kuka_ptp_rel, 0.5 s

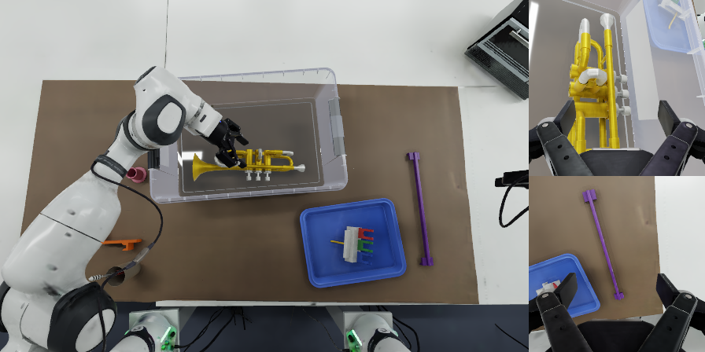R joints -11 -2 -11 -102 -1 101 -9, 518 -604 303, 0 0 -100, -19 -98 0, 89. L joints -3 44 -24 -69 -29 99 70, 624 56 134, -37 -62 -69, -88 1 47, 89. Camera 460 4 891, 13 -1 -99, 1 -100 1

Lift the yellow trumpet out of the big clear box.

L: PTP_REL {A1 -0.23, A2 3.15, A3 0.37, A4 1.72, A5 0.91, A6 1.26, A7 0.57}
